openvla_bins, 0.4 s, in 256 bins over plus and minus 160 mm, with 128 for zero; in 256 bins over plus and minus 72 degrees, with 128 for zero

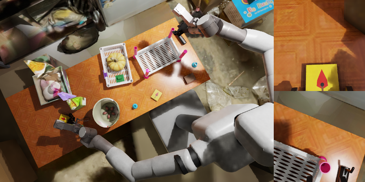R 230 -356 1081, -36 -23 91, 66 -75 7, 39. L -460 192 1217, -72 -21 67, 35 -93 9, 70. Camera 1258, 0 -9 -100

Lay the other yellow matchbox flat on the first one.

128 128 128 128 128 128 138 118 125 138 128 128 128 108
